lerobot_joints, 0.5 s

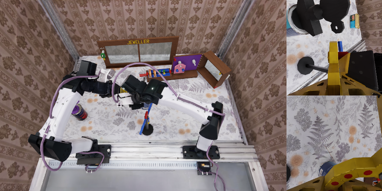R joints 63 99 104 -63 6 -43, 202 75 258, 32 43 -84, 89 17 42, 15. L joints -18 71 80 -69 46 -19, 226 123 300, 15 -78 -61, -22 -63 75, 10. Camera -172 -22 947, 50 4 -86, 2 -100 -4
{"right_j1.pos": 63.3, "right_j2.pos": 99.3, "right_j3.pos": 104.2, "right_j4.pos": -62.6, "right_j5.pos": 6.2, "right_j6.pos": -42.8, "right_grip.pos": 17, "left_j1.pos": -17.8, "left_j2.pos": 70.9, "left_j3.pos": 79.8, "left_j4.pos": -68.7, "left_j5.pos": 45.6, "left_j6.pos": -18.9, "left_grip.pos": 11}

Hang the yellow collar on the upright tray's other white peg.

{"right_j1.pos": 63.1, "right_j2.pos": 99.2, "right_j3.pos": 104.6, "right_j4.pos": -63.0, "right_j5.pos": 6.2, "right_j6.pos": -42.9, "right_grip.pos": 0, "left_j1.pos": -17.8, "left_j2.pos": 71.0, "left_j3.pos": 80.1, "left_j4.pos": -69.0, "left_j5.pos": 45.6, "left_j6.pos": -18.7, "left_grip.pos": 23}
